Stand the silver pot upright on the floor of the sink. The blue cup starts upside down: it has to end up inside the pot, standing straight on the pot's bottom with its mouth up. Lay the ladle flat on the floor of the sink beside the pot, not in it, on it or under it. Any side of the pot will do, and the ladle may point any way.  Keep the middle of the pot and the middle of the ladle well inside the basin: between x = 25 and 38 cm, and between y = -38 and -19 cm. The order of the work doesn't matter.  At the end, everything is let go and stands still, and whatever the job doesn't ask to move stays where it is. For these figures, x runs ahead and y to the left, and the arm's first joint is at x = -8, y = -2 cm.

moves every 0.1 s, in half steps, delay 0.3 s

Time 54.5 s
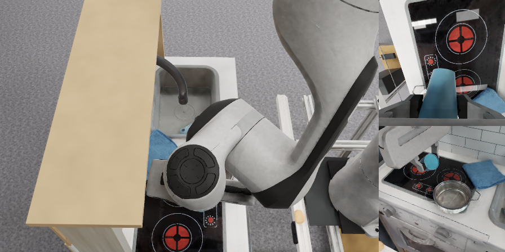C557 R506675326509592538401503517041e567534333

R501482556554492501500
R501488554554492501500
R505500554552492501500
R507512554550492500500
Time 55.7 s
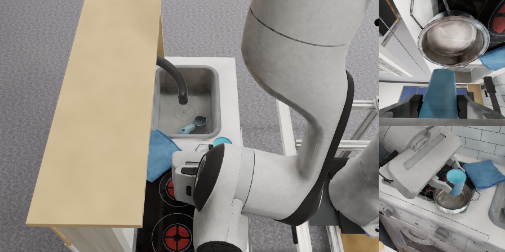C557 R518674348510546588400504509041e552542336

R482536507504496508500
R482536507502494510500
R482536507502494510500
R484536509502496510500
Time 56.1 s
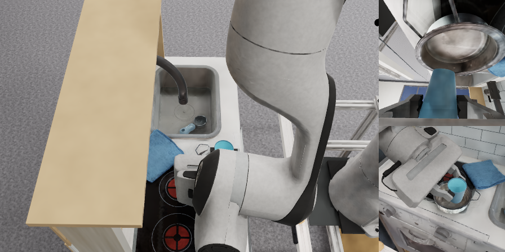C557 R518678349511545589401505510041e548545337

R484538509502496510500
R482536509502496510500
R482532507502496510500
R482526505502496510500
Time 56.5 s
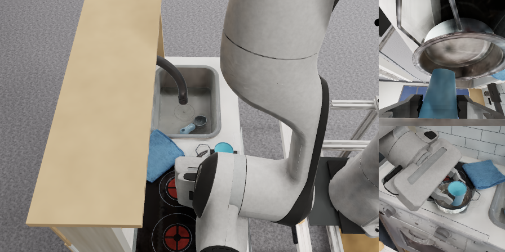C557 R518680349510545589401504509041e546547338

R482522505502496510500
R480518505502496510500
R480516505502494510500
R484516505502496508500
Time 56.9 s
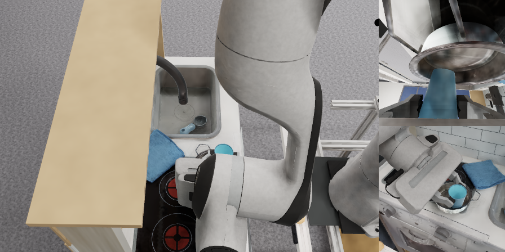C557 R519682349511545589401504510041e544548339

R490512504
R494508502
hold
hold
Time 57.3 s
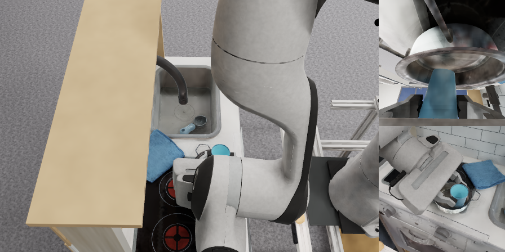C557 R517684350507545589400501508041e542550339

R500496500
R500494500
R502494500
R502494500
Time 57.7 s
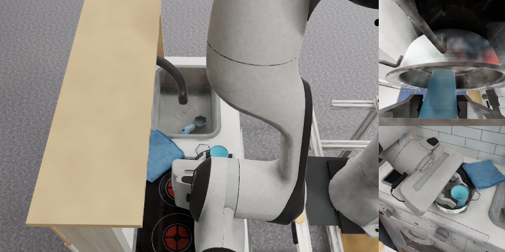C557 R516685350507545589400500508041e541551340

R502494500
R502494500
R502494500
R502494500
R502494500
R502494500
R502494500
R502494500
R502496500
R502496500
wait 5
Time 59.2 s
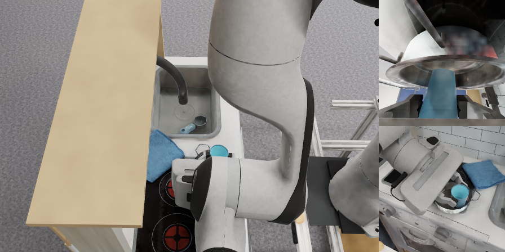C557 R516684350506545589400500507041e541551340

hold
R500502500500500498514
R500502500500500498514
R500502500500500498510
hold
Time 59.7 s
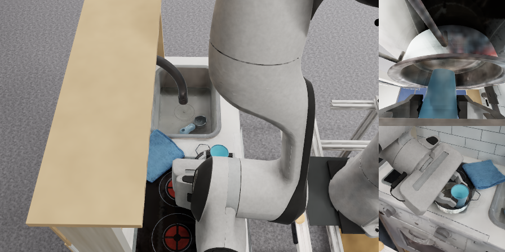C557 R516684350506544589400500507043e541550340

hold
hold
hold
hold
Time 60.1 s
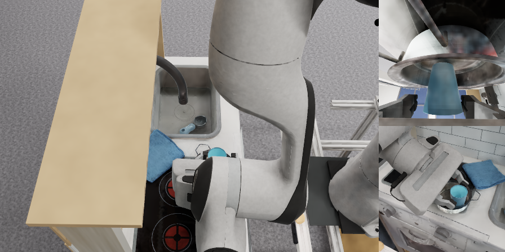C557 R516684350506544589400500507055e541550340

hold
hold
R500474500
R500448500
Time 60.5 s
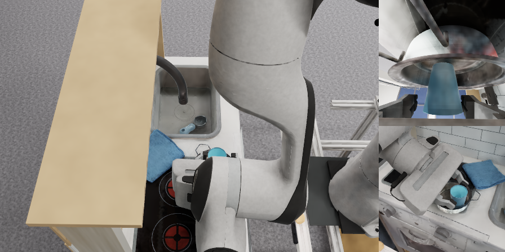C557 R516684350506544589400500507055e542550339

R490442496490490502500
R484442495480478503500
R482456495472468501500
R482466499470460501500
R482476501468456498495
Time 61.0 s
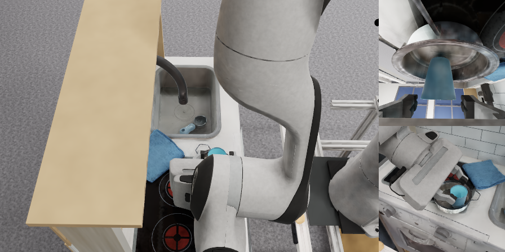C557 R514681349504546589400501504055e545547338

R484482497468454496495
R484486493468454494495
R484488491470456495500
R487490489470456491494
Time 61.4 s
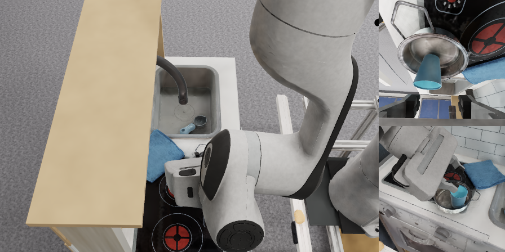C557 R510677346487562577402501482047e559538335

R489492489471456489500
R491494488471456487494
R495494488471458485495
R497498484473458483494
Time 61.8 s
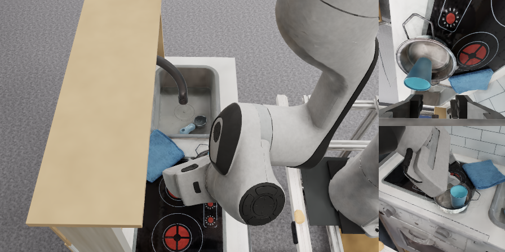C557 R506676343474575561408501460041e567535334

R499498480473458481495
R499500476475458479494
R499502476475458479500
R497500484483470485500
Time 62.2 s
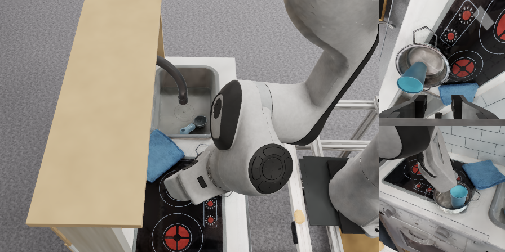C557 R505676340470584545418501443026e570534334

R499506488487480489500
R499512488488486491500
R501516486489488489500
R503520486487488489500
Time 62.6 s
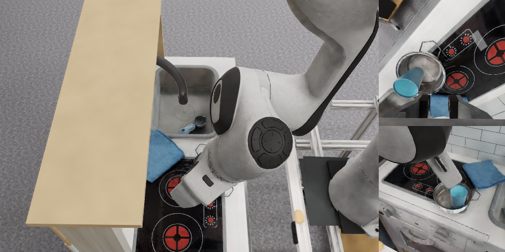C557 R506676336471591531431503427022e570534336

R503524486487490487500
R505526486485492487500
R503524488487494489500
R498520492488498491500
